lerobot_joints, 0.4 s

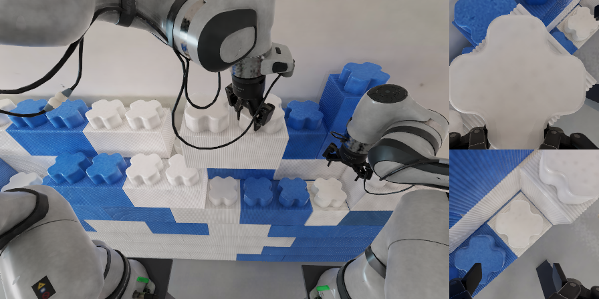R joints 60 -63 -80 -163 -84 112 87, 351 -374 991, 13 -15 -98, -66 -75 3, 89. L joints -43 -17 -2 -133 3 124 -4, 356 -39 1206, 13 -7 -99, -68 -73 -4, 57. Camera -106 2 1603, 67 4 -74, 4 -100 -2
{"right_j1.pos": 60.4, "right_j2.pos": -63.0, "right_j3.pos": -80.4, "right_j4.pos": -163.2, "right_j5.pos": -84.4, "right_j6.pos": 112.5, "right_j7.pos": 87.5, "right_grip.pos": 100, "left_j1.pos": -43.1, "left_j2.pos": -16.6, "left_j3.pos": -2.1, "left_j4.pos": -132.9, "left_j5.pos": 2.7, "left_j6.pos": 123.9, "left_j7.pos": -3.6, "left_grip.pos": 63}

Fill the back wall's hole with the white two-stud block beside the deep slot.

{"right_j1.pos": 59.7, "right_j2.pos": -65.3, "right_j3.pos": -80.3, "right_j4.pos": -162.2, "right_j5.pos": -82.8, "right_j6.pos": 112.2, "right_j7.pos": 84.6, "right_grip.pos": 100, "left_j1.pos": -42.7, "left_j2.pos": -23.4, "left_j3.pos": 0.7, "left_j4.pos": -130.0, "left_j5.pos": 0.3, "left_j6.pos": 114.1, "left_j7.pos": 2.1, "left_grip.pos": 18}
